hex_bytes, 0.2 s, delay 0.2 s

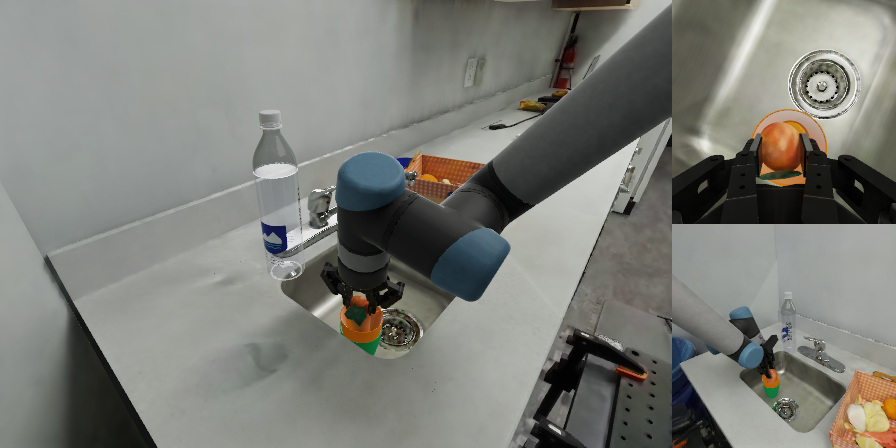R 38 415 435, 1 95 32, 95 10 -30, 31. Camera 552, -1 50 86, 100 1 0

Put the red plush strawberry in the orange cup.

8078007ED80080F7FE626
